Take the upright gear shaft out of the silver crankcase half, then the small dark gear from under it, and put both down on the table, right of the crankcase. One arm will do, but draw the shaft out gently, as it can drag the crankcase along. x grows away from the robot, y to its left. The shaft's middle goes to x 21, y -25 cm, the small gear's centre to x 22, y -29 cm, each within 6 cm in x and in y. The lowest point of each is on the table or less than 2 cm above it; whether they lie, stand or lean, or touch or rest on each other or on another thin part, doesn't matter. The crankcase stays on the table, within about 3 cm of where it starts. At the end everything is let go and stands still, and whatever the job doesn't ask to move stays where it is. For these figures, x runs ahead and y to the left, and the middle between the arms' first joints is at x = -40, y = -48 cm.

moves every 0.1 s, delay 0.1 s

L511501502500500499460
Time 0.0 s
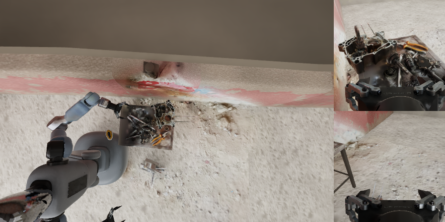C584 R422800082579558521527497404104e276761090 L427801274576556468462499408104e299777249

L523503504500499499460
L537504506499498496460
L546505506497497493476e528514509
L552506508497496492487e533517506
L554507508497495492495
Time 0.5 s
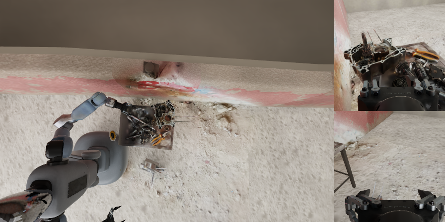C584 R422800082579558521527497404104e276761090 L445803277582549471466500406052e309782251

L556506508497495490500
L556506507496495490500
L555507508496495491500
L556506508496495491500
L553507508497495492500
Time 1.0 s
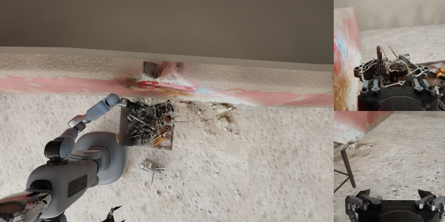C584 R422800082579558521527497404104e276761090 L473805282591533477475501403051e329790250

L550507507497496492500
L541505505497497495500
L533506504498498498500
L518502502
L506501501
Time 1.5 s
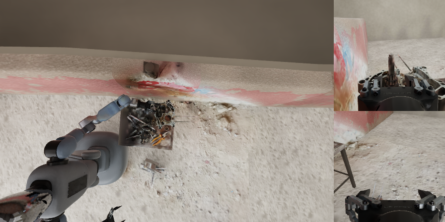C584 R422800082579558521527497404104e276761090 L491808284595525480480499402051e345793248

hold
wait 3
L512503498
L521505496
L522504494
L513503497
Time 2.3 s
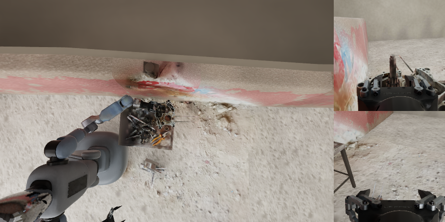C584 R422800082579558521527497404104e276761090 L497809283595525480480500402051e350793249

L510503498
L510503498
L511503497
L509502498
L507502498
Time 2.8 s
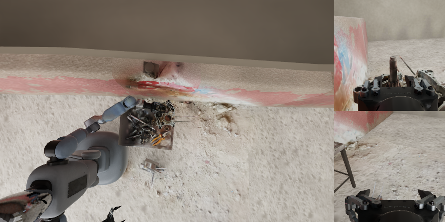C584 R422800082579558521527497404104e276761090 L502810282595525480480499402051e354793249

L506502499
L506502499
L506502499
L505501498
L504501499
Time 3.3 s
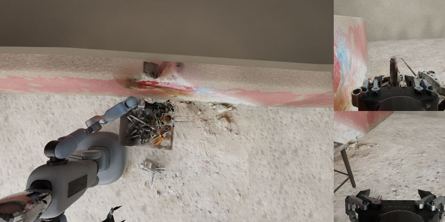C584 R422800082579558521527497404104e276761090 L505811282595525480480499402051e357792249

L502501499
hold
hold
hold
L500500500500500500460
L500500500500500500460
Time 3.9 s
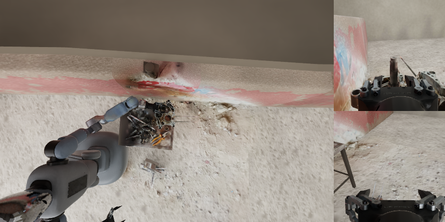C584 R422800082579558521527497404104e276761090 L505811282595525480480499402040e358792249

L500500500500500500460
L500500500500500500479
L500500500500500500485
L500500500500500500485
L500500500500500500485
L501496500
L503493500
